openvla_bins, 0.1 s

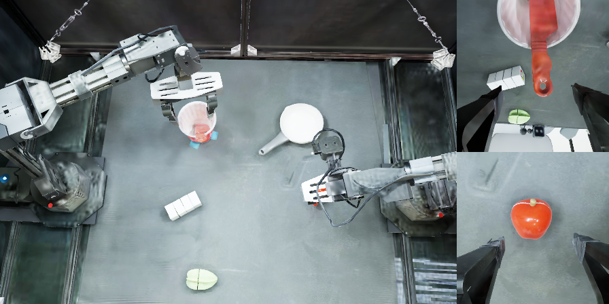R 240 97 948, 0 13 99, 99 -17 2, 66. L -83 -76 889, 5 52 85, 98 -18 5, 67. Camera 1028, -1 -30 -95

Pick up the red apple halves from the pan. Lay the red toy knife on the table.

127 130 135 128 128 128 252 129 130 133 128 128 129 232
